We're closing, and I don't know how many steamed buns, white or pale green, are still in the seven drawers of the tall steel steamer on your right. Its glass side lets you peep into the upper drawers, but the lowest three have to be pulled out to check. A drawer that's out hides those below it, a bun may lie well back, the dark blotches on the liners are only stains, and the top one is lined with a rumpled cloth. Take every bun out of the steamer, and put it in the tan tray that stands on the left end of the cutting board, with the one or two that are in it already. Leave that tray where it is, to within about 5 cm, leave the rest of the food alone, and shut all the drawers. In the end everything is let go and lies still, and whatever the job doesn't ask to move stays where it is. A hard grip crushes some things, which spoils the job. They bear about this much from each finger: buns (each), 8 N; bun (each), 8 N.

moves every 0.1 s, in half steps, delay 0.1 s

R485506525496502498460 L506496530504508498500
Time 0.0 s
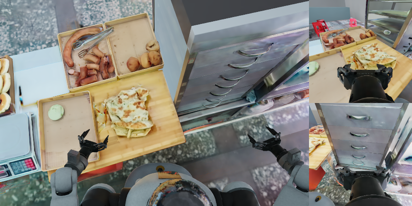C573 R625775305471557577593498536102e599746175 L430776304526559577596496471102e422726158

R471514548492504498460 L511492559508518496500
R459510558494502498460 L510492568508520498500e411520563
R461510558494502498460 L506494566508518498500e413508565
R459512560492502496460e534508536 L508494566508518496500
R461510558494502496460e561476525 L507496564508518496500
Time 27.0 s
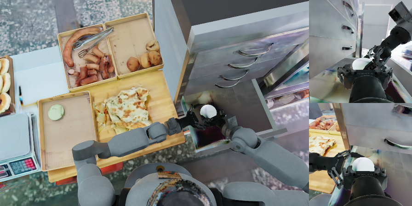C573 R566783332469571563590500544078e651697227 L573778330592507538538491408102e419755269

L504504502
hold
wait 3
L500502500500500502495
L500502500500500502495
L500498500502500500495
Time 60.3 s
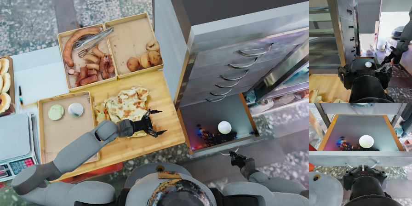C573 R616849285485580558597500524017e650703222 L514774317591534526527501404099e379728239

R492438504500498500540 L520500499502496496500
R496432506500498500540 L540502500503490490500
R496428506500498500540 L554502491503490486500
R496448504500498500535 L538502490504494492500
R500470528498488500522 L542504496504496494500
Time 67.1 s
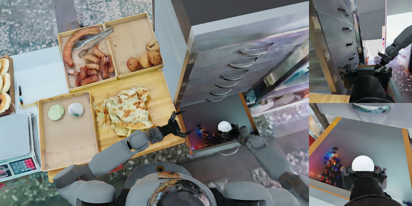C573 R611858325472582550588500548080e641729228 L548780320589521540539511409099e403756241

R500500500500500500495
R500500500500500500495
R500500500500500500509
hold
hold
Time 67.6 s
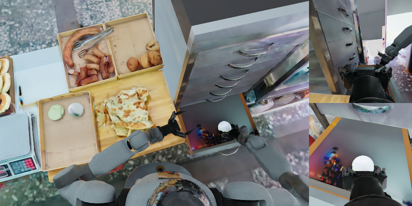C573 R611858325472582550588500548078e642728228 L548780320589521540539511409099e403756241

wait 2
R498462500
R496424498
R492394500
R486384499
R480380497
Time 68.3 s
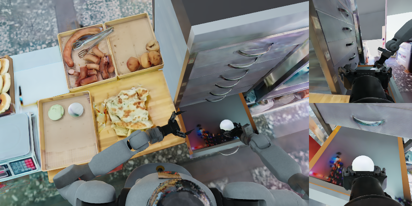C573 R610843325472582550588501548078e646716226 L548780320589521540539511409099e403756241

R478382497
R460388502504498500500e516414493
R444394505
R420410508504500504500
R413420513506500504500
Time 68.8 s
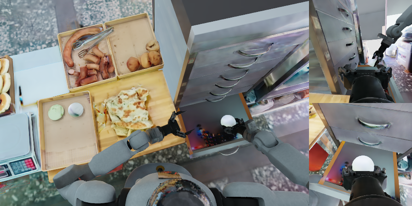C573 R602815325473581552588500547078e651696225 L548780320589521540539511409099e403756241

R407430513506500504500
R407432519506500504500
R405434521508502506500
R403434521508502506500
R403436517506500506500
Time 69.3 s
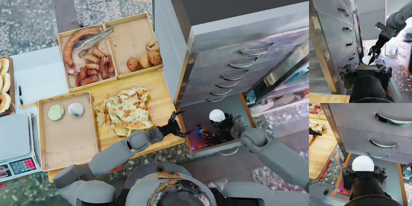C573 R581799329473578556590499544078e651696226 L548780320589521540539511409099e403756241

R403432521508500506500
R441456513506500504500
R474480505
R500496504
R500498504
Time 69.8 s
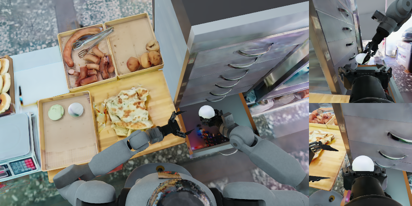C573 R567789332471576559590500544078e650706226 L548780320589521540539511409099e405757242

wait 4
L525506515
L552512529
L550512527
L547516525
L551518525
L549514523
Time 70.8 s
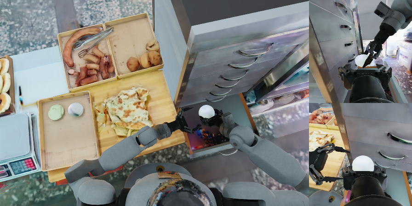C573 R567789332471576559590500544078e650707226 L560783326589521540539511409099e414761247

L525512515
L519512513e526512501
L523510513e530512502
L525506511
L517508509
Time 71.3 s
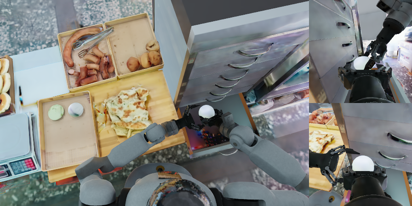C573 R567789332471576559590500544078e650707226 L568785330589521540539511409099e423765250

L514506507
L512506505
L512506505
L512504505
L512502505
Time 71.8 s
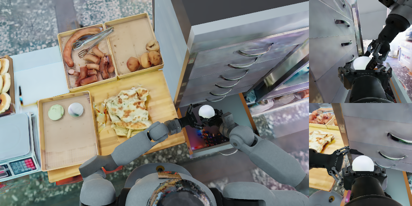C573 R567789332471576559590500544078e650707226 L571786331589521540539511409099e427766252

L510502503
L504502502
hold
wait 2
L500500500500500500495
L500500500500500500495
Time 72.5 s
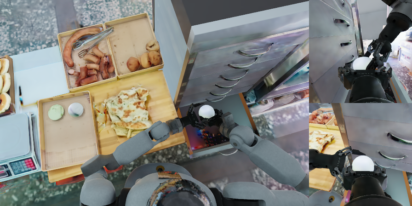C573 R567789332471576559590500544078e650707226 L573786332589521540539511409099e428766253

L500500500500500500495
L500500500500500500495
L500500500500500500495
L500500500500500500495
L500500500500500500495
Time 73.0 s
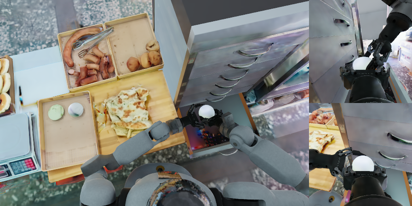C573 R567789332471575559590500544078e650707226 L573786332589521540539511409090e428766253

L500500500500500500495
L500500500500500500495
L500500500500500500495
L500500500500500500495
L500500500500500500495
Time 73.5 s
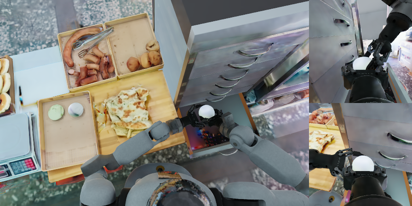C573 R567789332471575559590500544078e650707226 L573786332589521540539511409083e428766253

L500500500500500500495
L500500500500500500495
L500500500500500500495
L500500500500500500495
L500500500500500500495
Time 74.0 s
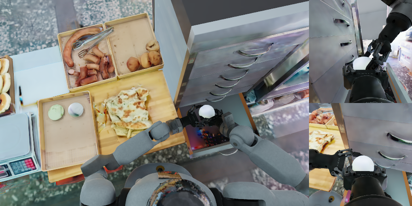C573 R567790332471575559590500544078e650707226 L573786332589521540539511408078e428766253

L500500500500500500509
hold
hold
hold
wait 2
R500500498500500500524
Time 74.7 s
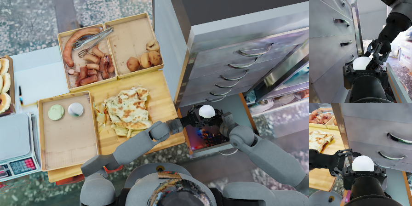C573 R567790332471575559590500544078e650707226 L573786332589521540539511408077e428766253

R500500498500500500524
R500500500500500500518
R500502498498500500506
R500502496
hold
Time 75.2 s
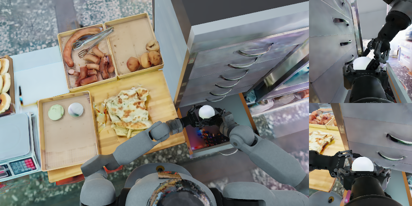C573 R567789333472575559590499544101e650705226 L573787332589522540539511408077e428766253

hold
R507480482
R516460465
R522436455
R525422451
R519448473
